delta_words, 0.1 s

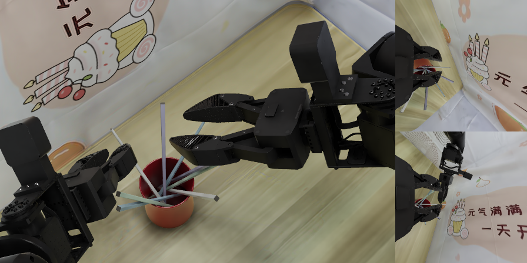R -17 630 335, -87 44 23, 36 22 91, 43. L -125 764 366, 21 61 77, 91 -40 6, 30. Camera 949, 0 89 47, 100 0 0

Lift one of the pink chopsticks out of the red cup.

R right 1 down 1 away 2 tipnear 1 cw 1 tipleft 1 open 1 L right 6 away 8 tipnear 5 ccw 7 tipleft 2 open 1
